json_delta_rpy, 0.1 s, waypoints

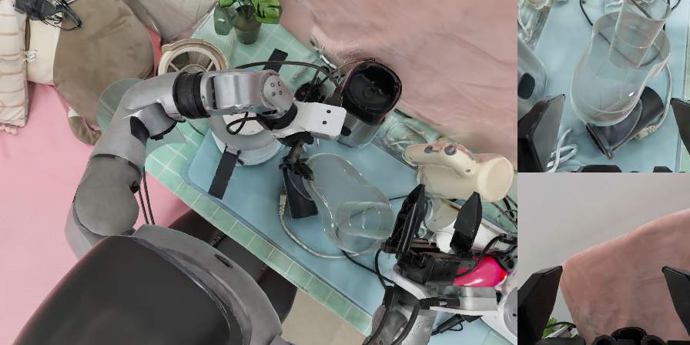R 267 -170 346, 85 36 39, 50 -79 -35, 76. L 279 -23 151, 2 -70 -71, -96 -21 17, 79. Camera 100 -26 765, 15 11 -98, 59 -81 0

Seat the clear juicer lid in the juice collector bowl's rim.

{"right": {"position": {"x": 0.2, "y": -0.8, "z": 0.2}, "rotation": {"roll": 0.0, "pitch": -0.3, "yaw": 0.0}}, "left": {"position": {"x": -5.0, "y": -39.6, "z": -1.4}, "rotation": {"roll": 0.8, "pitch": -1.9, "yaw": -5.5}, "grip": 1.00}}
